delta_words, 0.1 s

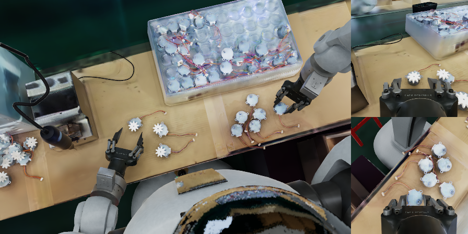R 328 974 220, -17 95 -24, -82 0 57, 37. L -135 970 146, 18 57 80, 98 -1 -22, 61. Camera 1014, 0 98 20, 100 0 0

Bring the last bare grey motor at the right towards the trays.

R left 1 up 12 near 4 tipnear 1 close 14 L left 2 up 21 near 8 tipaway 0 open 1
